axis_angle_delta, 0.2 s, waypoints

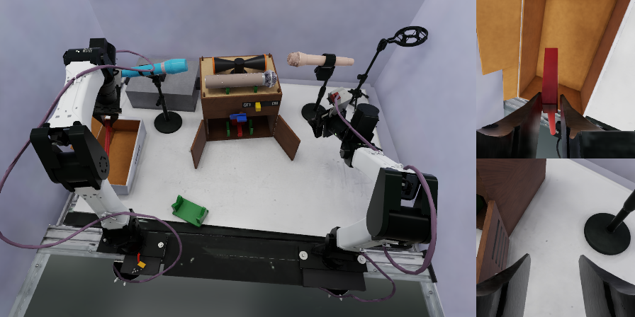R 420 -256 178, 84 48 -24, 52 -85 10, 46. L 317 414 215, 20 34 -92, 22 -93 -30, 14. Camera -188 -13 849, 53 2 -85, 7 -100 2

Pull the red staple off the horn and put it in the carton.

right position: 0.0 -0.1 0.0; rotation: 0.60 0.62 0.51 0.2; gripper: 4.6
left position: -2.1 1.9 -5.0; rotation: -0.48 0.87 -0.04 7.3; gripper: 0.0
